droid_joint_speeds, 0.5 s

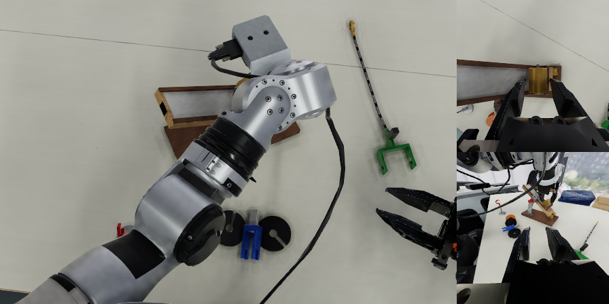R joints -22 -87 64 14 87 -48 66, 229 -194 112, 39 91 -17, 92 -39 0, 24. L joints -84 -21 15 58 -51 31 89, 368 -18 84, 37 31 -88, 53 -85 -8, 38. Camera 59 -22 681, 35 4 -94, 12 -99 0

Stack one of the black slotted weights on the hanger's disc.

[0.00, 0.00, 0.00, 0.00, 0.00, 0.00, 0.00, 0.68, -0.25, -0.03, 0.25, -0.04, 0.06, 0.25, 0.09, 0.55]
